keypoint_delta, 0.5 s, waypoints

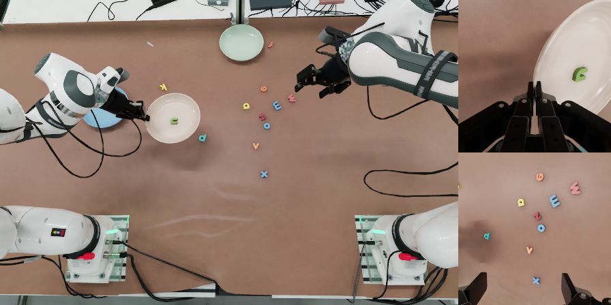R 220 741 448, -41 91 0, 91 41 -2, 89. L -325 879 439, 49 87 -1, 87 -49 1, 5. Camera 1037, -3 94 33, 100 3 0

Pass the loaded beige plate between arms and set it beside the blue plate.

R499501502504502501496498501 L406505488493504501502498502
